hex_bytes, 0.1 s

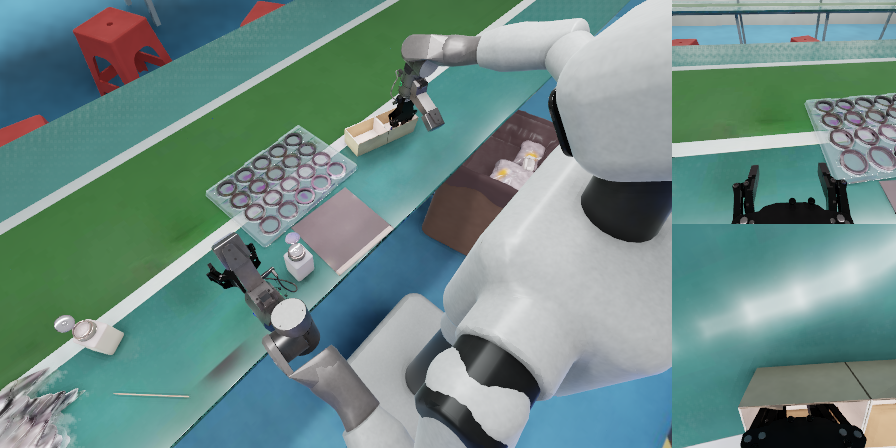R 203 799 867, -5 99 10, -89 0 -46, 22. L -229 688 347, -61 36 71, 75 -3 66, 70. Camera 821, 0 85 53, 100 0 0

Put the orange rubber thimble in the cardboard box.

7E07F272E7FE7FC80996183E6998528A0731787000
